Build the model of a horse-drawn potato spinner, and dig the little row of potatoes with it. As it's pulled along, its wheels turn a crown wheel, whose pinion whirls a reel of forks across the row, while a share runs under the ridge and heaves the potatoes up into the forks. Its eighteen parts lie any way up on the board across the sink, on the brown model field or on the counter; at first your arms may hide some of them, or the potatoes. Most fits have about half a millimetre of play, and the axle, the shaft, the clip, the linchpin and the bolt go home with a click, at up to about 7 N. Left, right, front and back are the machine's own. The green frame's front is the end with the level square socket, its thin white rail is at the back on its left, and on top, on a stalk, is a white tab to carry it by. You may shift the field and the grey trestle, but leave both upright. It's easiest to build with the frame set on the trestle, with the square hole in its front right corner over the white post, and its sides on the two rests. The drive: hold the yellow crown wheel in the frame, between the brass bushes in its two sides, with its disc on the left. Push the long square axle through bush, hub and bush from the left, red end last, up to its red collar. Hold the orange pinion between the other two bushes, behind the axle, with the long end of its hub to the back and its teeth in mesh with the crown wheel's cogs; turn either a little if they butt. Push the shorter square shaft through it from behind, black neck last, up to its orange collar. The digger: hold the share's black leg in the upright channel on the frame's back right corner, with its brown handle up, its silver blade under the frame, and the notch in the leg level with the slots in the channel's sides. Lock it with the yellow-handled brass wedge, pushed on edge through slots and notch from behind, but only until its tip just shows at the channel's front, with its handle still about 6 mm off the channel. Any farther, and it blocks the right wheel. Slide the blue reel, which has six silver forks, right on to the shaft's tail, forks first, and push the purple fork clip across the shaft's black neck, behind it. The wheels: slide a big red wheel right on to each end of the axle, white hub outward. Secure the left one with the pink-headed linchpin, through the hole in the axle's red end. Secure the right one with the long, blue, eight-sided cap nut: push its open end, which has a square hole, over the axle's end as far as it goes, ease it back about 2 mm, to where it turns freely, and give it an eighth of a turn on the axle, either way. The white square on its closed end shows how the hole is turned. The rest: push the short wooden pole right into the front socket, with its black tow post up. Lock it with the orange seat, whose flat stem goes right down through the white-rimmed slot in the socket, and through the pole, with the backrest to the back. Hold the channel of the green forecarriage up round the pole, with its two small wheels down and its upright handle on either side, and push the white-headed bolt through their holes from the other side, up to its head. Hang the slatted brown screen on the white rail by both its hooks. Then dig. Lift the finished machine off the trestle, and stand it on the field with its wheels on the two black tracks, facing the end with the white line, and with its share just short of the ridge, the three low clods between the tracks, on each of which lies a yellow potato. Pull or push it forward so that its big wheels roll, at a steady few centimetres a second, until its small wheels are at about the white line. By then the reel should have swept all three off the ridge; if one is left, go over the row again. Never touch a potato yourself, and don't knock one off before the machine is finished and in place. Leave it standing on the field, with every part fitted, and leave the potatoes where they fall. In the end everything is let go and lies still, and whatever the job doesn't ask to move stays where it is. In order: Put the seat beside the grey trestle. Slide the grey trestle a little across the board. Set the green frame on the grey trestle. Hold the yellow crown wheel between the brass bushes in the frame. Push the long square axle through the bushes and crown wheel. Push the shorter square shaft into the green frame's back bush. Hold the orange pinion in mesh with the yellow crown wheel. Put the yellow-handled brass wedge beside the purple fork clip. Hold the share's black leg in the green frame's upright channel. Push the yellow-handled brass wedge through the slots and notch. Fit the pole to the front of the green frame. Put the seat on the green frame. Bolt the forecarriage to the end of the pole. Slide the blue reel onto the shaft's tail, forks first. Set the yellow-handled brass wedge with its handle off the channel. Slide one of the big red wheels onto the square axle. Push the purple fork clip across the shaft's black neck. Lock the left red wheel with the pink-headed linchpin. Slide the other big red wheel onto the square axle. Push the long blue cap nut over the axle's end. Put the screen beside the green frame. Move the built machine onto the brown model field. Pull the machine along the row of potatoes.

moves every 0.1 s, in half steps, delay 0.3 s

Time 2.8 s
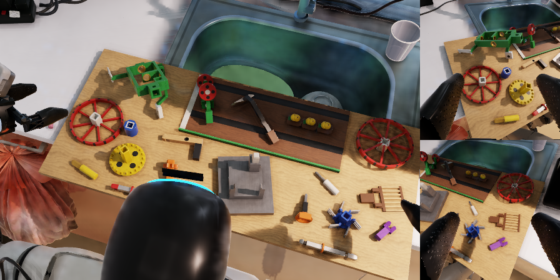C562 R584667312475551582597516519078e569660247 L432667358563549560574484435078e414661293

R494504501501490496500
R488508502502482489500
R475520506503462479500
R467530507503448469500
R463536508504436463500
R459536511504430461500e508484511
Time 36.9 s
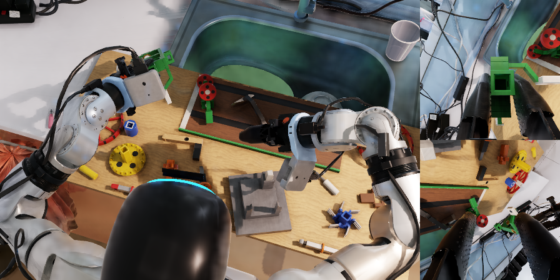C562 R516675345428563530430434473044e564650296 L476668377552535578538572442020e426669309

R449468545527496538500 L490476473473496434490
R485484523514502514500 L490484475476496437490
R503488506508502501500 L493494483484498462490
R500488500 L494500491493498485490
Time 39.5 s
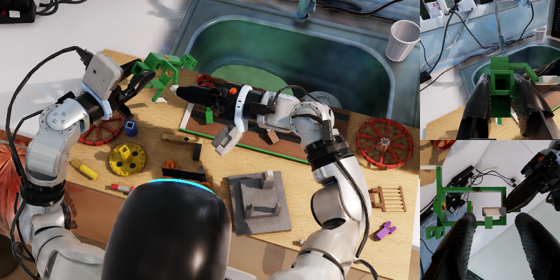C562 R489664361407515534467423446044e550661307 L474658370566514574572516433020e432680307

R483508505
R486508502
R490508502498500498460
R494506499498500498460
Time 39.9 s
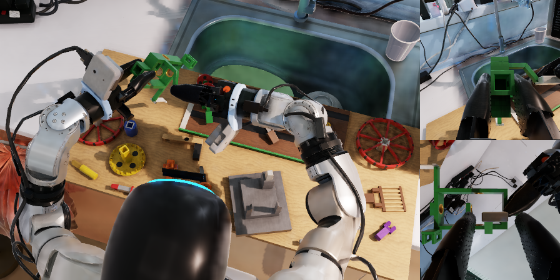C562 R486665362407516534467423445044e548661308 L474658370566514574572516433020e432680307

R496506499500500500472
R495504497500498500477
R495504497500498500477
R495504497500498500477
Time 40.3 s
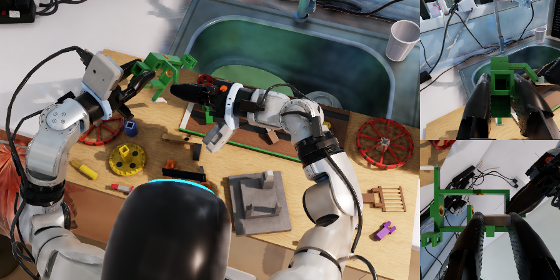C562 R485665363408516535466423446024e547661309 L474658370566514574572516433020e432680307

R495504497
R497504496
R497504496
R497502496
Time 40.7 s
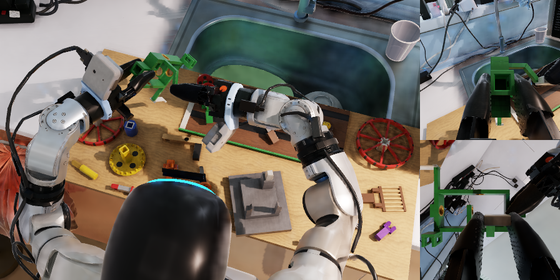C562 R485665363408516535466423446024e547661309 L474658370565514574572516433020e432680307

R497502496
R498502498
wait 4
L500498498500500500514
L502498500500500500512
L500498500500500500509
R510488509502506502490
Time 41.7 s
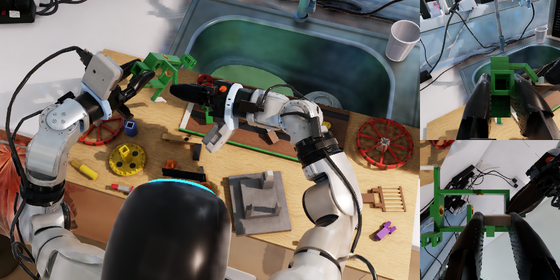C562 R485666363408516535466423445024e547661309 L474659370565515574573516433021e432680307

R508488509502506502490
R505488505
R505492503 L483500484
R502496502 L470496466
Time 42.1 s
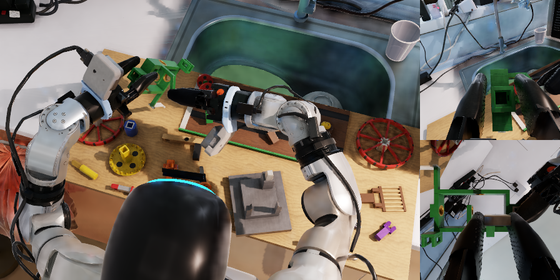C562 R484667362407518533466423446024e547661309 L474658369566514574572517433030e432680307

L462492454
L460488452
R507498495492504499490 L472490468
R514494490486508498490 L490494486
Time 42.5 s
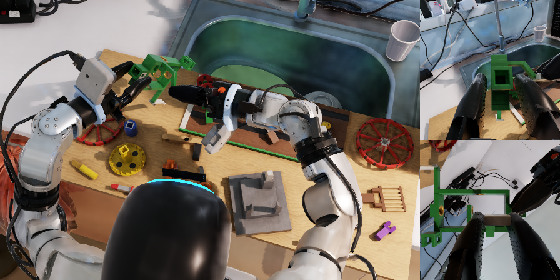C562 R485666362408517534466423446024e547661309 L471658366565515574573516433030e430681305

R526484471465518498490 L499498496
R534474458447524497490
R538462445435530499490
R537454443429534499490
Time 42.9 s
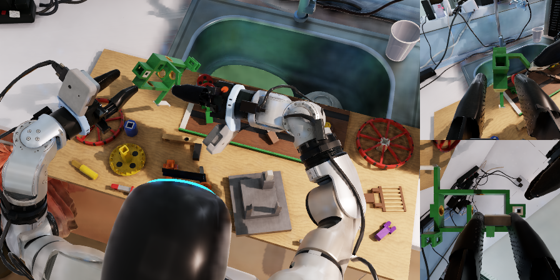C562 R487666362410521538462421453024e550661307 L467656361566514574573516433030e428681302

R539460439425536498490
R541468439422536496490
R548484435422536496490
R554498432422538496490
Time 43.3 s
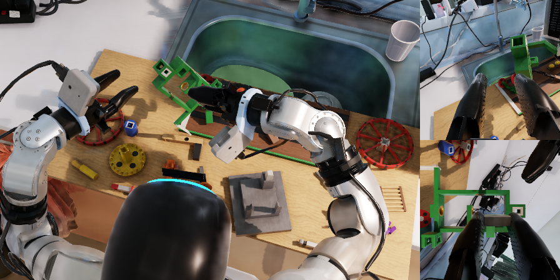C562 R495659354420539546453412494024e557661302 L467656361566514574572516433030e428681302

R563518427422538495490
R569528424424538494490
R567536436424538494490 Le491496493
R563542451422538495490 Le491494493
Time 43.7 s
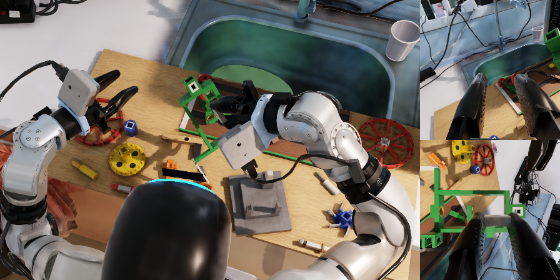C562 R505656342432562540455422544024e563654297 L467656361566514574572516433030e428681302

R557544476422540493490e504464489
R556548495421540491490e495464505
R554550507423540490490
R552554508426538492490
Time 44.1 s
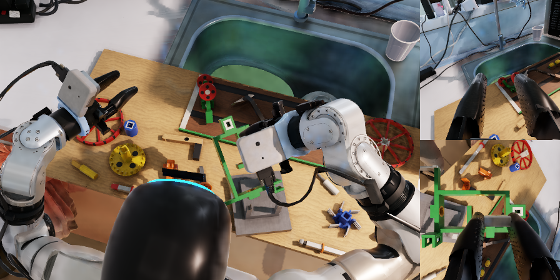C562 R515660331442577525465449578024e567649291 L466657361565515574572516433030e427680301

R535538506450524494490
R523526502473514496490
R512516500489504498490
R509506503
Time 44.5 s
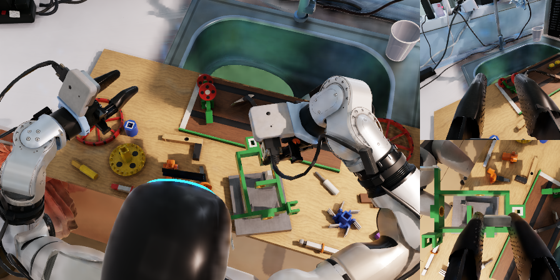C562 R523667331449586499485492599024e566642293 L467656361566514574572516433030e427680301

R507502505
R507502503
R505502503
R504502501
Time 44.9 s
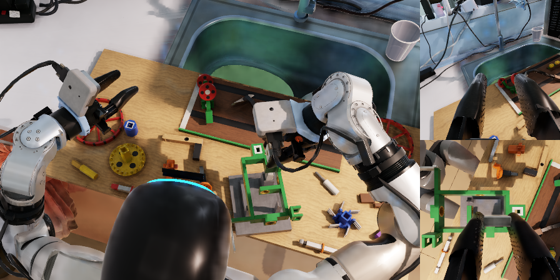C562 R525669331450586494488500599024e565640294 L467656361566514574572516433030e427680301

R504502501
hold
hold
Re500472488
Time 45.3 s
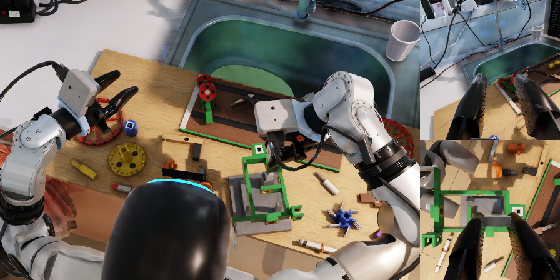C562 R525669331450586493488501599024e565640294 L467656361566514574572516433030e427680301

Re495444481
R498504498e486428478
R497514496494502503490e483442484
R502510498495506505490
